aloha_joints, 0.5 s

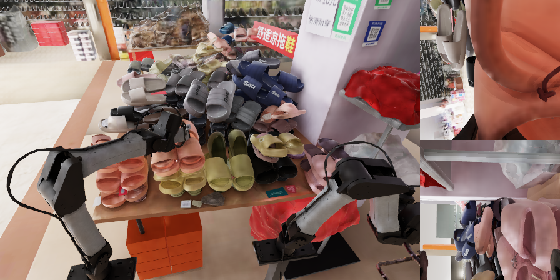R joints -104 109 42 66 -85 88, 80 -687 111, 94 -33 0, -1 -4 -100, 98. L joints -46 90 76 -22 -48 58, 386 97 219, 92 14 -38, -36 -13 -92, 13. Camera -367 6 711, 80 -11 -58, -14 -99 0
[-0.794, 1.566, 1.329, -0.375, -0.845, 1.017, 0.14, -1.812, 1.894, 0.738, 1.152, -1.476, 1.528, 1.00]

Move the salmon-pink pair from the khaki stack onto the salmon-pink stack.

[-0.798, 1.583, 1.501, -0.526, -0.842, 1.007, 0.00, -1.812, 1.894, 0.738, 1.152, -1.476, 1.528, 1.00]
